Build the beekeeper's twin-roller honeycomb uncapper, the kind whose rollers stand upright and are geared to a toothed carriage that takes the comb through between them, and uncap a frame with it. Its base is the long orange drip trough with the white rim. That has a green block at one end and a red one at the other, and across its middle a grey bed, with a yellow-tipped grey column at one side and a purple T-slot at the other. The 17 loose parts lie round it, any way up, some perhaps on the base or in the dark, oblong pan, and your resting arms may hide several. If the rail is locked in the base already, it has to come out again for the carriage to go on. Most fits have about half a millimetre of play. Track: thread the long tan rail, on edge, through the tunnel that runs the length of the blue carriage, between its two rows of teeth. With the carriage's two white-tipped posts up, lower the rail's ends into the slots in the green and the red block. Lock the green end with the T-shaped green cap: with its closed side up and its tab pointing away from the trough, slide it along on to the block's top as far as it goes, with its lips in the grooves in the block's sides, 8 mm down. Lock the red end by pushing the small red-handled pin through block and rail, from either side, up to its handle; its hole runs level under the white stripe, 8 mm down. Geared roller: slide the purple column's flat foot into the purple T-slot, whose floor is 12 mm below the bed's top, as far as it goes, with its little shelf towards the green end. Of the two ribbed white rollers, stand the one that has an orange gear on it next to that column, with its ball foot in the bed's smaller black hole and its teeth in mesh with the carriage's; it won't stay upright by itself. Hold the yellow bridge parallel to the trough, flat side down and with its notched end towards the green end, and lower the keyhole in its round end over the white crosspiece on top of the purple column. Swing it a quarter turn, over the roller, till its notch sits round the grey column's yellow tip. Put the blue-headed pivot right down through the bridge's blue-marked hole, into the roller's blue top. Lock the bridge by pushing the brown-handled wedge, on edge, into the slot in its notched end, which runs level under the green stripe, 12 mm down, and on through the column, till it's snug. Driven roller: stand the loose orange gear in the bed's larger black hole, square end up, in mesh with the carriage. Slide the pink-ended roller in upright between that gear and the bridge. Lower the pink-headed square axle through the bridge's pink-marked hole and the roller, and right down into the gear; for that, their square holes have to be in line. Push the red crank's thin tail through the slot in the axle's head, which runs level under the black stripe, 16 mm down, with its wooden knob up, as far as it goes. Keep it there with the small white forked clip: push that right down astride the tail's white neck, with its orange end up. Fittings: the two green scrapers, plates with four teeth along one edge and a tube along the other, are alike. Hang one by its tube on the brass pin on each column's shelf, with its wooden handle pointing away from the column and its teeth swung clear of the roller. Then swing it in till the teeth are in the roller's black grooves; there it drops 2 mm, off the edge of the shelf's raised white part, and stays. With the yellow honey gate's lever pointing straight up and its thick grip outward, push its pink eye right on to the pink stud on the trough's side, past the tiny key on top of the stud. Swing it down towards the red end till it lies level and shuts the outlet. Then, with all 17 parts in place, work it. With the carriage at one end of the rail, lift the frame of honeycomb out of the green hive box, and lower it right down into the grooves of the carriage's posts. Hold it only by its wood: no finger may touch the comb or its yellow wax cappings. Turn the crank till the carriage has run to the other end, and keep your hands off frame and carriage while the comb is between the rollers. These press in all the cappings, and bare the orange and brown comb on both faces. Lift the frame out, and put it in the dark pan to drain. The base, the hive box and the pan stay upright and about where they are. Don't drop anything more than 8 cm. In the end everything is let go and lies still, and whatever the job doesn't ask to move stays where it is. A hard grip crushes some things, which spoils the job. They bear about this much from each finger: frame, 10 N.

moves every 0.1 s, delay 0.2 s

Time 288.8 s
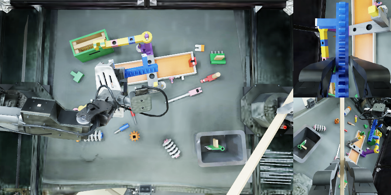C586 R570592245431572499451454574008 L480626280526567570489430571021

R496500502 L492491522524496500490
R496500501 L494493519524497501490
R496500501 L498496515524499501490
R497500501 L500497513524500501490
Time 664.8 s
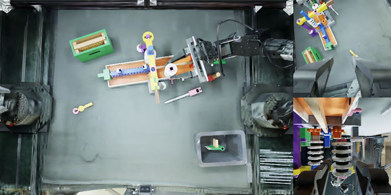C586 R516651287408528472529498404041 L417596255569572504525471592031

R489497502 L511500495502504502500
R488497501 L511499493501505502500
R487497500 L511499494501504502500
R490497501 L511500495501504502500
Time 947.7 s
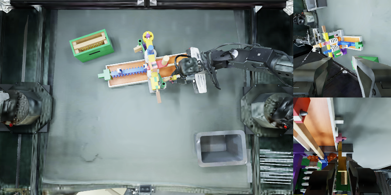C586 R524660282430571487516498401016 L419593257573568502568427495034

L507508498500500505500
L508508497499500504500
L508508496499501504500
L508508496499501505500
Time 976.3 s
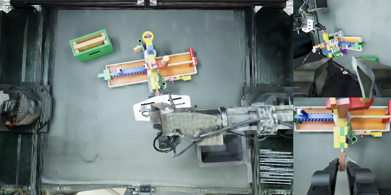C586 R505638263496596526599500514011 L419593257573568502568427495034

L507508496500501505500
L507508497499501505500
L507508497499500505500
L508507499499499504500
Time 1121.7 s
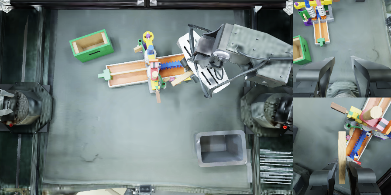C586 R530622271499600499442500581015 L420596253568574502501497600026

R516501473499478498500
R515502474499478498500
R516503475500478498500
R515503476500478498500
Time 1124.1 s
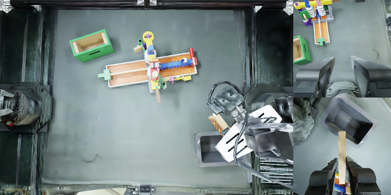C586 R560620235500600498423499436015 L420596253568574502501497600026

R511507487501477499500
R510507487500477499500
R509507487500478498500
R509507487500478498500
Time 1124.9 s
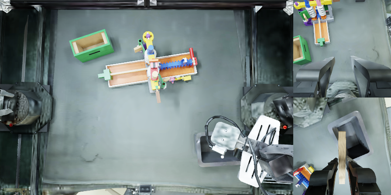C586 R565621228500600499468499405015 L420596253568574502501497600026

R504507485500478499500
R499513483500480499500
R495520481501482499500
R496532487501489499500
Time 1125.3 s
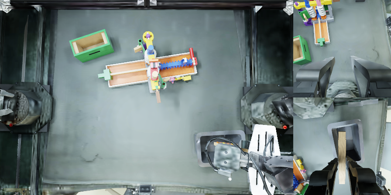C586 R566621224500600498494498400015 L420596253568574502501497600026

R499539493501494499500
R501539498501498498500
R502534499
R502524499
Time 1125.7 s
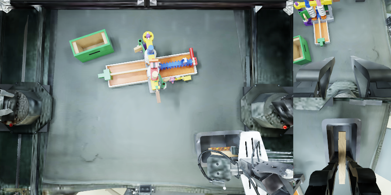C586 R564631221499600498503498400015 L420596253568574502501497600026

R502520500
R503520500
R503520500
R503518500
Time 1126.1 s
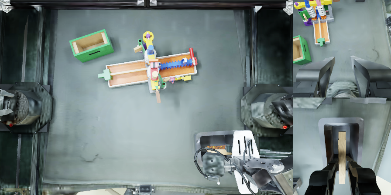C586 R564636221499600498503498400015 L420596253568574502501497600026

R503517500
R503514500
R503514500
R503515501
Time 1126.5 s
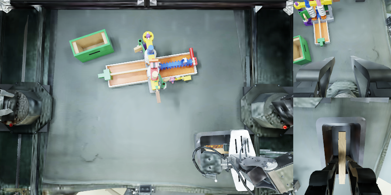C586 R564640221499600498503498400015 L420596253568574502501497600026

R503515501
R503512501
R503510501
R504509501
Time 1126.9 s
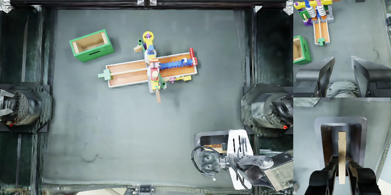C586 R564642221499600498503498400015 L420596253568574502501497600026

R503508501
R503507501
R503507501
R503507501
R503507501
R503507501
R503506500
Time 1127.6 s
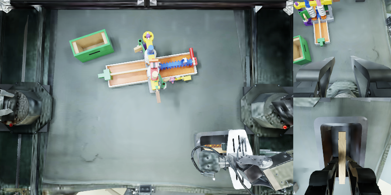C586 R564642221500600498503498400015 L420596253568574502501497600026

R502504500
R501502500
hold
hold
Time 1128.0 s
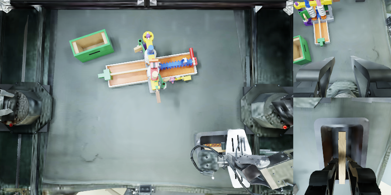C586 R564644221501600499503499400015 L420596253568574502501497600026

hold
R501511500
R501518499
R501516499
R501514499
R501514500
R501514499
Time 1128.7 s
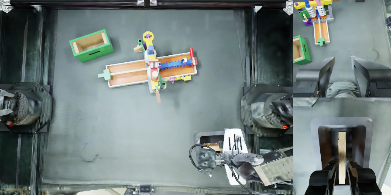C586 R564649221501600499503499400015 L420596253568574502501497600026

R500512500
R501508500
R501506500
R501506500
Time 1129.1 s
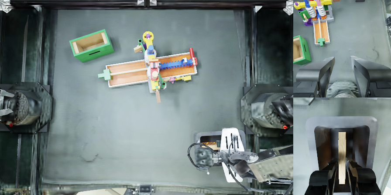C586 R564653221501600499503499400015 L420596253568574502501497600026

R500505499
R500505500
R500505500
R501506500
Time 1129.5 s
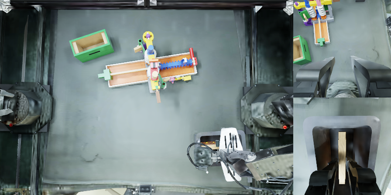C586 R564655221501600499504499400015 L420596253568574502501497600026

R501504500
R501503500
R501502500
R501502500
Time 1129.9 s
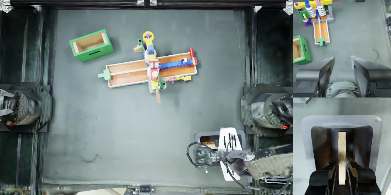C586 R564656221501600499504499400015 L420596253568574502501497600026

R501502500
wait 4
R500500499
R500500499500500500510
R500499499500500500510
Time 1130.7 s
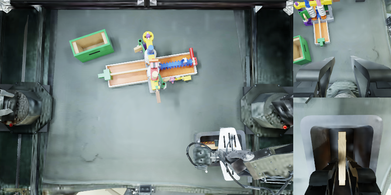C586 R564656221501600499504499400015 L420596253568574502501497600026

R500499499500500500506
hold
hold
hold
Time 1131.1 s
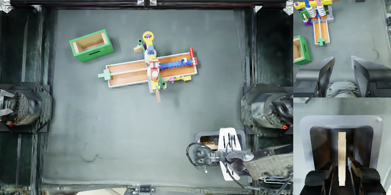C586 R564657221501600499504499400024 L420596253568574502501497600026

R499483500
R499469500
R497450499
R496439498498500503500
R494437507496504507500
R491438515493507512500
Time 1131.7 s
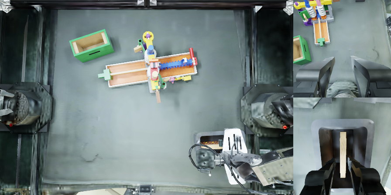C586 R565644221502600500504500400024 L420596253568574502501497600026

R491444523492510515500
R492449527492511517500
R496453529493511518500
R498455529493511518500
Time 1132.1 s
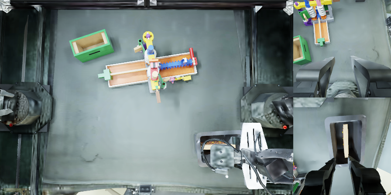C586 R563626228487599493495492400024 L420596253568574502501497600026

R501458529494511519500
R504460529495511519500
R507462528497511519500
R509463527497511519500
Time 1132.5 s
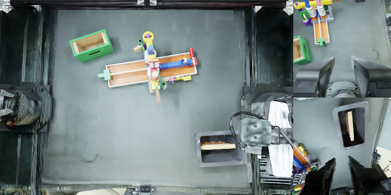C586 R565613237465593489485483403024 L420596253568574502501497600026

R513465525498511519500
R514467525499512519500
R515471521500510518500
R516474519501510516500
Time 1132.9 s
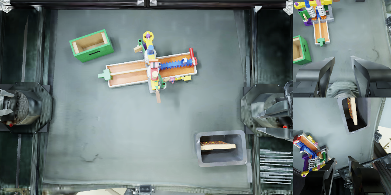C586 R570602246443582493477475406024 L420596253568574502501497600026

R510485512501507509500
R503493505501503504500
R499498502
R498499500
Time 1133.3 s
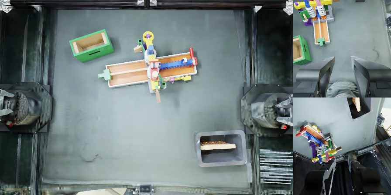C586 R574596251432574499472473408024 L420596253568574502501497600026

R498499501
R498500500
R498500501
R498500501
R498499500
R498500501
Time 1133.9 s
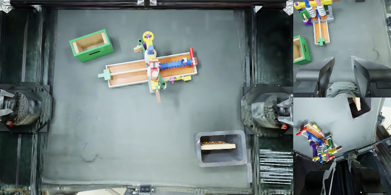C586 R574596250432573499473473408024 L420596253568574502501497600026

R498500501
R498500500
R498499501
R498500501
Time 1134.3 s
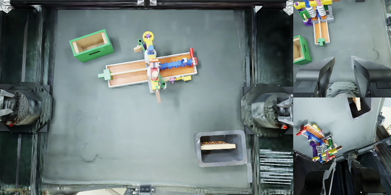C586 R574596250432573499473473408024 L420596253568574502501497600026

R498500501
R498500501
R498500501
R498500501
R498500501
R498499500
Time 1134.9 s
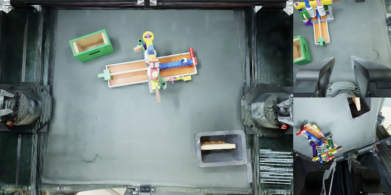C586 R574596251432573499473473408024 L420596253568574502501497600026

R498499500
R498500500
R498500500
R498499500
R498500501
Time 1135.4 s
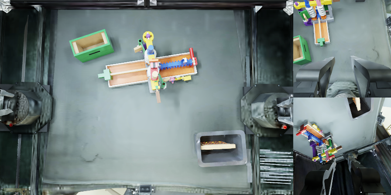C586 R574596250432573499473473408024 L420596253568574502501497600026

R498500501
R498500501
R498500501
R498500501
R498500501
R498500501
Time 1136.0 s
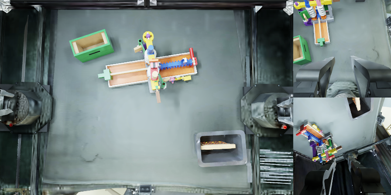C586 R574596250432573499473473408024 L420596253568574502501497600026

R498499501
R498499501
R498500501
R498500501
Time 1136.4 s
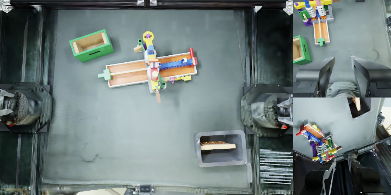C586 R574596250432573499473473408024 L420596253568574502501497600026

done
